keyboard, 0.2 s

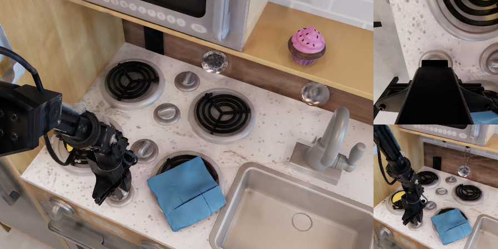R -117 664 331, 2 100 -1, 52 0 85, 11. Camera 688, 0 82 57, 100 0 0

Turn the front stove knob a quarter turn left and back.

> s1 e18 x7
